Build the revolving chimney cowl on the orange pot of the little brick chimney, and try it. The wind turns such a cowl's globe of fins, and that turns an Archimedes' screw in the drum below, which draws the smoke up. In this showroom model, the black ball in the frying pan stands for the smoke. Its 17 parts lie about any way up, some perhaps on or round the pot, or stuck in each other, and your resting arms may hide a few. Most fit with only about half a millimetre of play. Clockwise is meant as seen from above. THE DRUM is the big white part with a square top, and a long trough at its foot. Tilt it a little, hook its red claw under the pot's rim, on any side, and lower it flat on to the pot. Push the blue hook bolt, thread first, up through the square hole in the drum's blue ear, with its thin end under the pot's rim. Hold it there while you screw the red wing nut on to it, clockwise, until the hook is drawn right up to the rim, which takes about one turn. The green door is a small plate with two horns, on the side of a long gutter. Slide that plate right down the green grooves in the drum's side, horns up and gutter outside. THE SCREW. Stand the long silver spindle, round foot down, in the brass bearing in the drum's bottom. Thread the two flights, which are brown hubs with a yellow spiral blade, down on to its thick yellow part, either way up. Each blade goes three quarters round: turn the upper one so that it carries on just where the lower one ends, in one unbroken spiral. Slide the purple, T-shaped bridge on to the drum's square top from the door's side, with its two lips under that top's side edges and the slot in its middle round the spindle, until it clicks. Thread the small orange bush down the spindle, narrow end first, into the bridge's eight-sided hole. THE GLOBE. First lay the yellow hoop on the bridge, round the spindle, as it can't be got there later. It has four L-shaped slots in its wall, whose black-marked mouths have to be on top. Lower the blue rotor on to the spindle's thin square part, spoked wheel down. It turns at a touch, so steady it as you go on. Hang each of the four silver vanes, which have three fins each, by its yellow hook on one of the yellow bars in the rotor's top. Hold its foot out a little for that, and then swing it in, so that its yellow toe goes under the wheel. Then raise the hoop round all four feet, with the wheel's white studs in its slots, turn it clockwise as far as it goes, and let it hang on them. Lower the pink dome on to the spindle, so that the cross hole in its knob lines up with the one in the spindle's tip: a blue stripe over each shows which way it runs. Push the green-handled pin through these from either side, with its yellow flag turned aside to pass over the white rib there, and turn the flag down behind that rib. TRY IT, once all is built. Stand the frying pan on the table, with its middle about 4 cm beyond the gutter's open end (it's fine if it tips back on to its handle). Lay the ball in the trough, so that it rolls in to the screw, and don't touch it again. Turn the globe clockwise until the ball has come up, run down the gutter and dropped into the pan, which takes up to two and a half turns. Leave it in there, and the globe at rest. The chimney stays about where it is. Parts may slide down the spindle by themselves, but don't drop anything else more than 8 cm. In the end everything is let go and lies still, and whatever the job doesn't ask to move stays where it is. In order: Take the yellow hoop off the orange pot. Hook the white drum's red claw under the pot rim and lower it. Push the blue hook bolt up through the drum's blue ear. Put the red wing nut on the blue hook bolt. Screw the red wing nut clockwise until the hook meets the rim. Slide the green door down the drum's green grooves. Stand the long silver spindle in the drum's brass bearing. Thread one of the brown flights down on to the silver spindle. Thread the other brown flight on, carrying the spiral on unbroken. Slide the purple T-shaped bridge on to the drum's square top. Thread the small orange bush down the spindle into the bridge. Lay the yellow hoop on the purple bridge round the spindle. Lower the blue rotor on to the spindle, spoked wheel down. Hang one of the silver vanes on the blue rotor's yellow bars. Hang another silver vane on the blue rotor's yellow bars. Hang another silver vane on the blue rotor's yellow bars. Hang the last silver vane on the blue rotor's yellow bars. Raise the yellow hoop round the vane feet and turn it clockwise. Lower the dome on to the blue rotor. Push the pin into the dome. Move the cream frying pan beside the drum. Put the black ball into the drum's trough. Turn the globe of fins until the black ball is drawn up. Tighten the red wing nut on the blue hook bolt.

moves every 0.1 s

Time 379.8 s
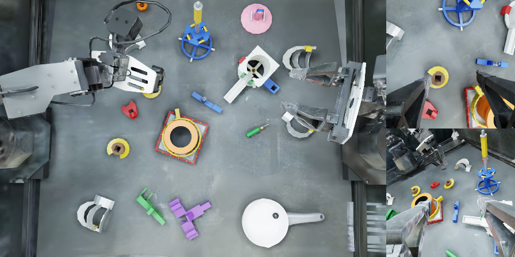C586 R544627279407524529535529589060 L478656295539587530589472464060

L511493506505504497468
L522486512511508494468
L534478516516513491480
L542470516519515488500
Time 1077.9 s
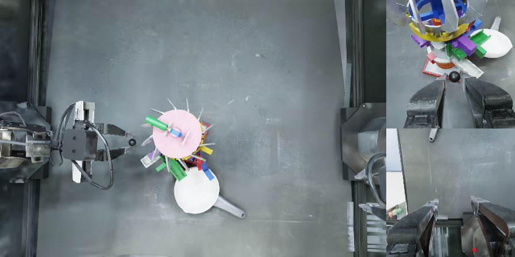C586 R575625233460590482502521598042 L471646254583555497496501400014

R499502499 L502516473498513495490
R498502499 L499516475498512497490
R499502499 L498512483499508499490
R499502499 L498511490500504501490
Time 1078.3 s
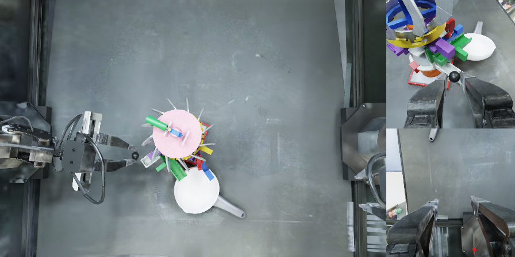C586 R575625233460590482502521598042 L472648247586550487485501401014

R499501499 L498510495500502502490
R499502498 L497511496500502503490
R499502499 L497511497500502503490
R499502499 L497511497500501503490
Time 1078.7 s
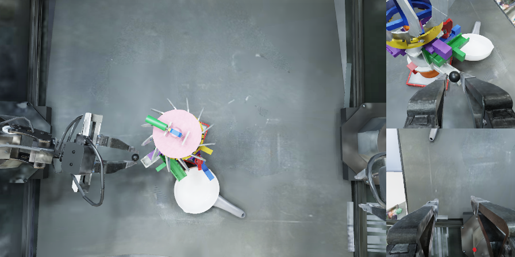C586 R575625233460590482502521598042 L472648247586549486484501401014

R499502499 L497510498
R499501498 L498510498500501503490
R499502498 L497510498500501503490
R499502499 L498510498500501503490
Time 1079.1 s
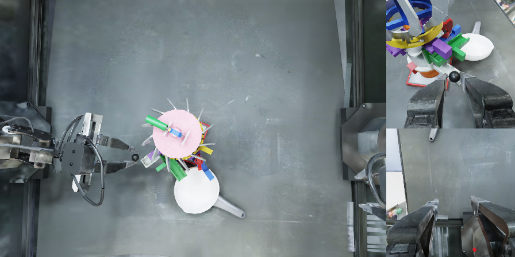C586 R575625233460590482502521598042 L472648247586549486484501401014

R499502499 L497510497500501503490
R499501499 L498510497500501503490
R498502499 L498510498500501503490
R499502499 L498510498500501503490
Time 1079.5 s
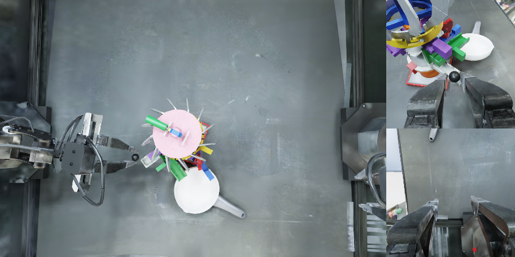C586 R575625233460590482502521598042 L472648247586549486484501401014

R499502499 L497510498500501503490
R499502499 L498510498
R499502499 L498510499500500503490
R499501499 L498510498
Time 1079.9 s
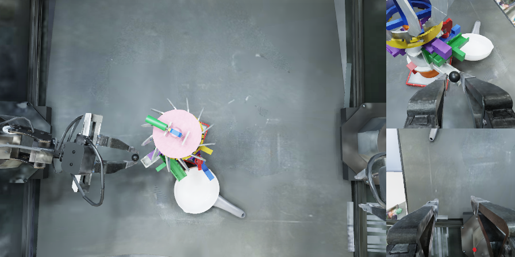C586 R575625233460590482502521598042 L472648247586549486484501401014

R499502499 L498510498500500503490
R499502499 L497510498500501503490
R499502499 L497510497500501503490
R499502499 L497511497500501503490
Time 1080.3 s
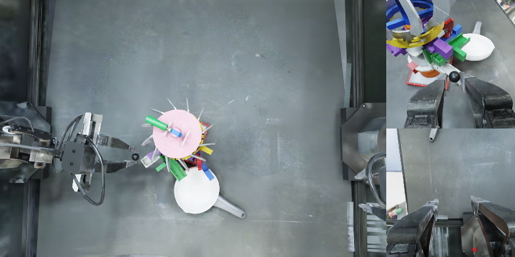C586 R575625233460590482502521598042 L472648247586549487485500401014

R499502499 L498509498500501503490
R499502498 L497510497500502503490
R499502499 L497510498500501503490
R499502499 L498510498
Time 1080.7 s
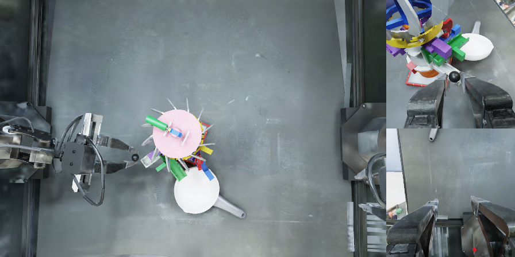C586 R575625233460590482502521598042 L472648247586549486484500401014

R499502499 L498509498
R499502499 L498510498500501503490
R499502499 L498510498501501503490
R499502499 L498509498501501503490
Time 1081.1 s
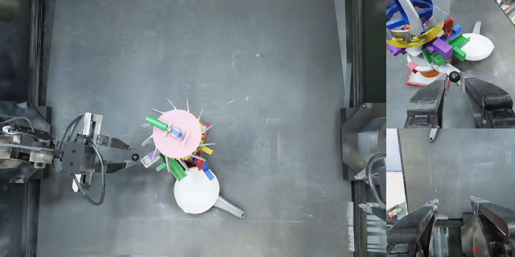C586 R575625233460590482502521598042 L472648247586549486484500401014

R499501498 L503513497500501502490
R499502499 L508515495
R499502499 L510516495
R499502499 L511517494
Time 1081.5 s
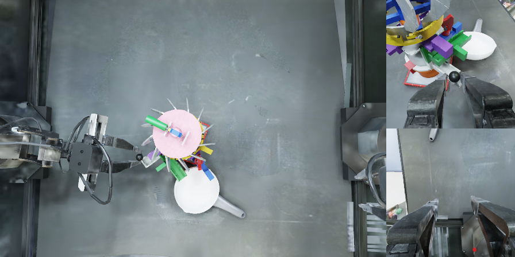C586 R575625233460590482502521598042 L474651247585550487484500401014

R499502498 L508512495
R498501498 L507511495
L508510495
L508510494
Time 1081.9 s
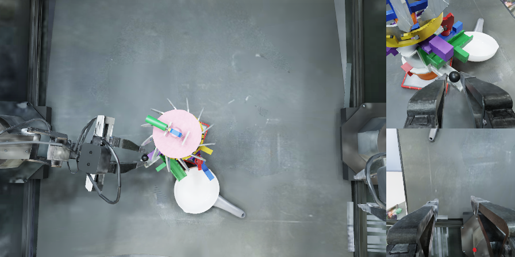C586 R575625233460590482502521598042 L477654246585550486484500401014

L506509495
L502509495
L499512496501502502490
L499511497501502502490
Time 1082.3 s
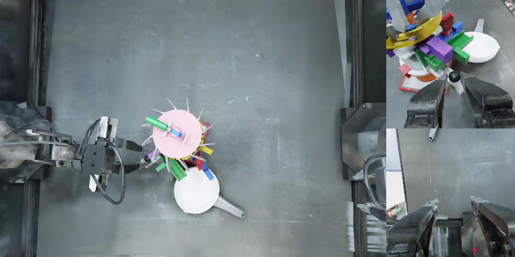C586 R575625233461590482502520598042 L478655246586550486484500401014

L498511497501502502490
L498512498
L498511497
L497511498
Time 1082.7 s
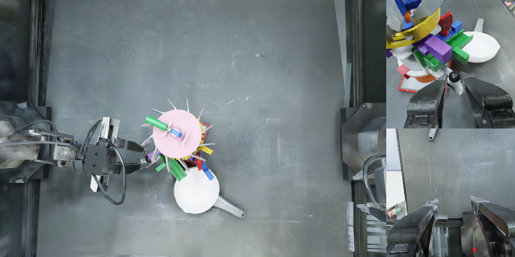C586 R575626232461590482502520598042 L478656245586550486484500401014

L497510498
L496510498
L496509498
L496509498
L497509498
L496509498
L497509498
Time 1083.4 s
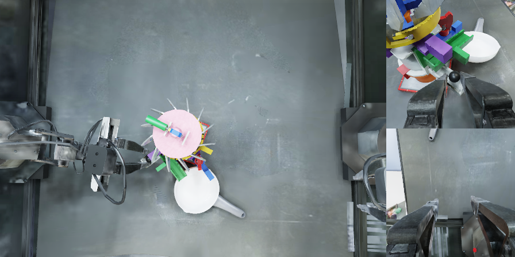C586 R575625232461590482502520598042 L478656245586550486484500401014

L496510498
L496510498
L496510497500501503490
L497509497
L497507498
L497506498
L497506498
L497507498
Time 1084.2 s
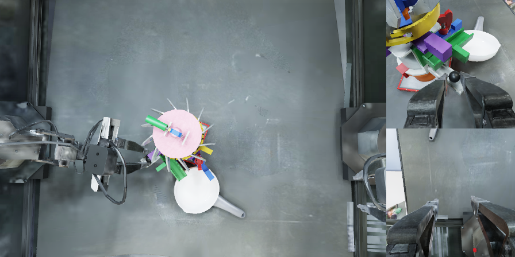C586 R575625232461590482502520598042 L478656245585550486484500401014

L497507498
L497507499
L497506498
L497506498
L497506499
L497506498
L497506498
L497506499
L497506498500501502514
L497506498500501502514
L497506498500501501512
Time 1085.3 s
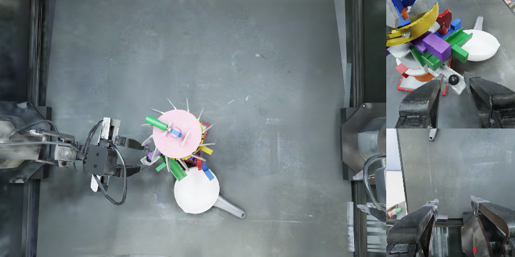C586 R575625232461590482502520598042 L478656245585550485483500401024

L498506499
L497507500
L497507499
L497506499
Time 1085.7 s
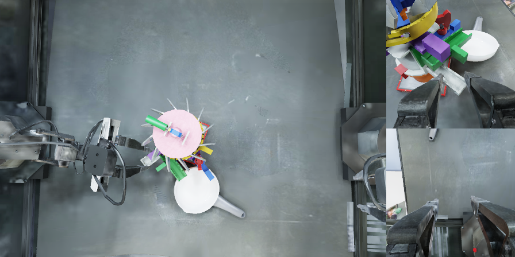C586 R575625232461590482502520598042 L478656245585550485483500402026

L492499500
L487492502500500503500
L486485505501499503500
L487482509502498503500
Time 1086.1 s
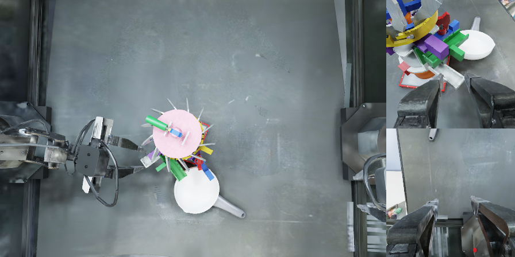C586 R575625232461590482502520598042 L475653245585551485483500402026

L489481515504495504474
L492479519507493505474
L494472524509490507486
L494470525508488508500
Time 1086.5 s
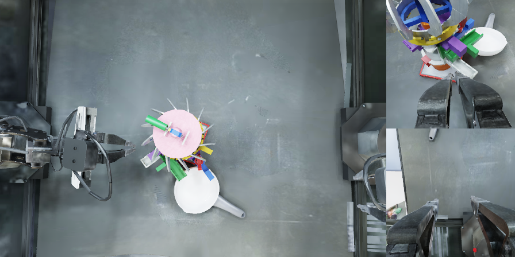C586 R575625232461590482502520598042 L471644253582558498493507400000

L488467521506488511500
L484466519505488512500
L480464513503489514500
L477465510501490515500
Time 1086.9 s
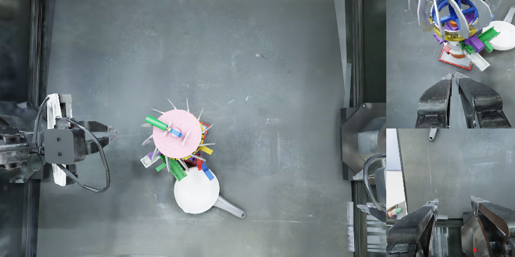C586 R575625232461590482502520598042 L464633259571569513507511401000

L482464505500493516500
L488463501498494517500
L503464497497496518500
L516465495496497519500
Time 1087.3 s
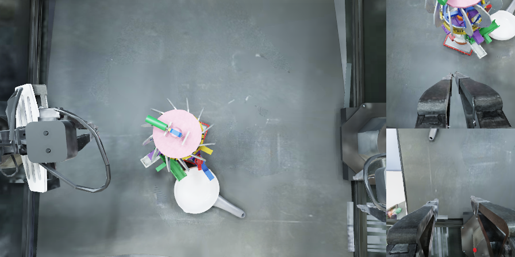C586 R575625232461590482502520598042 L461619259555582515511510401000

L529470493495499519500
L536474493495499519500
L539481494495500517500
L539486495495501515500
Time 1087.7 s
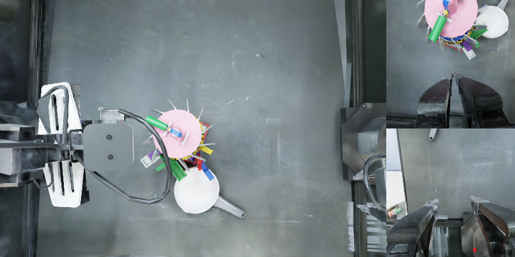C586 R575625232461590482502520598042 L471611256538592509509507401000

L534492496495502513500
L530494497495502511500
L525496498496502508500
L522498499497502507500
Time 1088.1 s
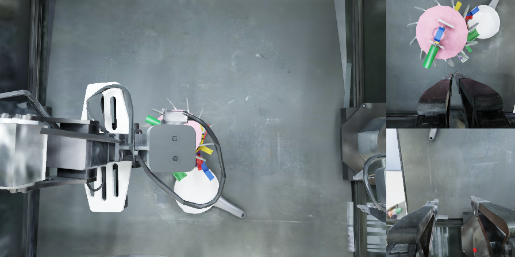C586 R575625232461590482502520598042 L482609254523597502504501400000

L514499500498501504500
L507500502
L503498503
L502498503
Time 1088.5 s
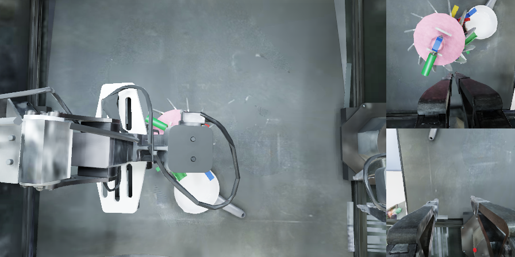C586 R575625232461590482502520598042 L484609253521598500503500400000

L502498503
L502499503
L502499503
L501499503
L502499503
L502498503
L502499503
L502500503
L501499502
L501498503
L502499503
L502499503
L502499503
L501498503
L501499503
L501499503
L501499502
L501499503
L502499503
L501498503
L502499503
L501504504
L501507504
L501511505
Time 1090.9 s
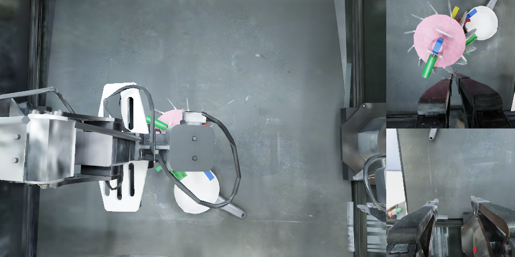C586 R575625232461590482502520598042 L485610253521598500503500400000

L501511505
L500508505
L500507504
L499506504
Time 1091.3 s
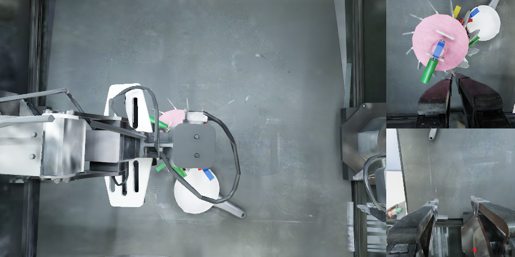C586 R575625232461590482502520598042 L485614254521598500503500400000

L499505502
L499506503
L499506503
L498505503
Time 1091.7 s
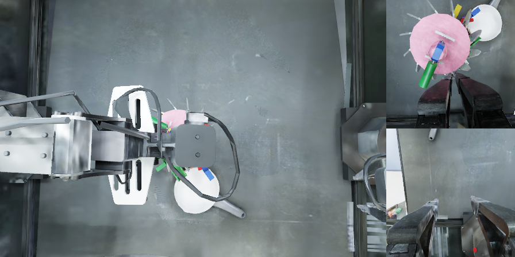C586 R575625232461590482502520598042 L485617254520598500503500400000

L498502503
L498499503
L498497503
L499496503
L499496503
L498497503
L499496503
L498497503
L499497502
L498498503
L498497503
L498497503
L499498503
L499496503
L498496503
L498497503
L498498503
L498497503
L498496503
L499497503
L498497502
L498497503
L498497503
L498497503
L498497503
L496494506
L495494509501500499500
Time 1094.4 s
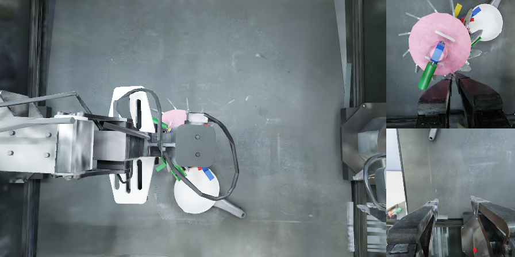C586 R575625232461590482502520598042 L485617254520598500503500400000

L494494514
L494496518
L497497523
L501497526
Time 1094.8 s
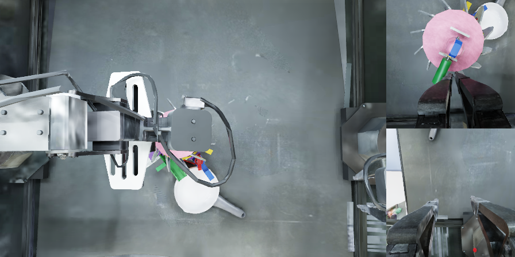C586 R575625232461590482502520598042 L484616260521598500502500400000

L506497527
L510497526
L515499522
L519497519
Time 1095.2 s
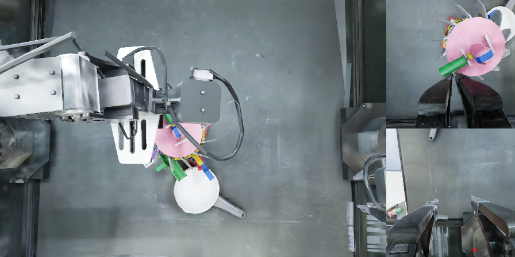C586 R575625232461590482502520598042 L488616267521598501503500400000

L522497515
L524497512
L525497506
L526497500
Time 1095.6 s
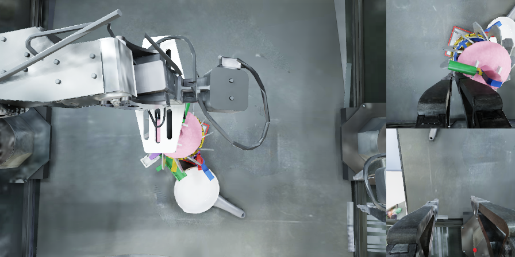C586 R575625232461590482502520598042 L496616270521598501503500400000

L525498495
L523497490
L520496484
L519496480
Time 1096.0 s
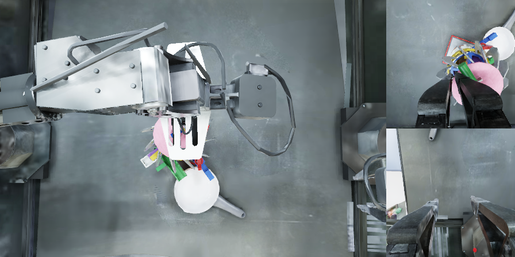C586 R575625232461590482502520598042 L502616268521598500503500400000

L514498477
L510497475
L505495475501500498500
L500495474
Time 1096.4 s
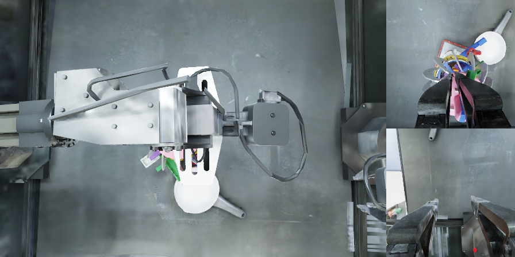C586 R575625232461590482502520598042 L506616260521598501503500400000

L495495474
L490495476
L485494479
L481492481
